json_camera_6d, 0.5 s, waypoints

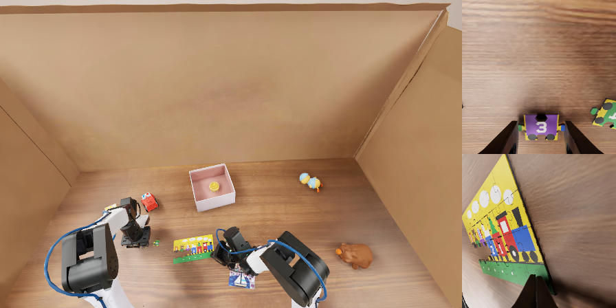R -72 411 851, -69 32 65, 65 67 36, 2. L -370 382 878, 2 72 69, 99 -10 7, 33. Camera 909, -1 -70 -72
{"right": {"position": [-0.072, 0.411, 0.851], "rotation": [0.322, -0.666, 0.673, 0.649, 0.672, 0.355], "gripper": 0.002}, "left": {"position": [-0.370, 0.382, 0.878], "rotation": [-0.119, -0.682, 0.721, 0.993, -0.097, 0.072], "gripper": 0.033}}

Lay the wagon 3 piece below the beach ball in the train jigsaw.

{"right": {"position": [-0.070, 0.414, 0.852], "rotation": [0.331, -0.664, 0.670, 0.659, 0.671, 0.339], "gripper": 0.003}, "left": {"position": [-0.211, 0.365, 0.837], "rotation": [-0.182, -0.678, 0.712, 0.981, -0.175, 0.085], "gripper": 0.033}}
